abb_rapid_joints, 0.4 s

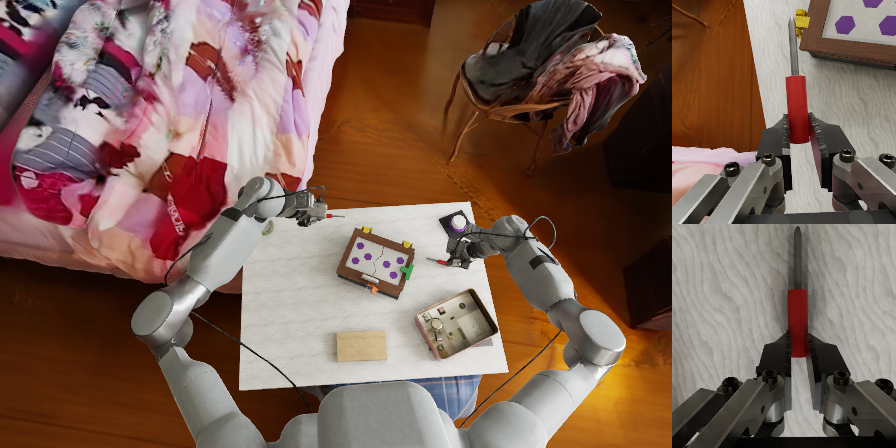R joints 0 35 -51 63 22 -18 -61, 541 -345 42, 10 29 -95, 94 -34 0, 12. L joints -14 -57 44 -72 -9 19 64, 646 62 236, 26 -42 -87, -93 13 -34, 12. Camera 49 49 1391, 44 -2 -90, -6 -100 -1
T_ROB_R: MoveAbsJ [0.0,35.0,-50.8,62.8,21.5,-18.3,-60.7], vmax, fine, tool0;
T_ROB_R: g_MoveTo 12.5;
T_ROB_L: MoveAbsJ [-14.2,-57.1,44.3,-71.6,-8.8,19.2,64.1], vmax, fine, tool0;
T_ROB_L: g_MoveTo 12.5;

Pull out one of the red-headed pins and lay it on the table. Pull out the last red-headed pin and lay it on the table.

T_ROB_R: MoveAbsJ [-0.1,35.1,-50.8,62.8,21.5,-18.3,-60.7], vmax, fine, tool0;
T_ROB_R: g_MoveTo 0.0;
T_ROB_L: MoveAbsJ [-14.8,-58.3,46.3,-67.3,-11.2,28.3,70.7], vmax, fine, tool0;
T_ROB_L: g_MoveTo 0.0;
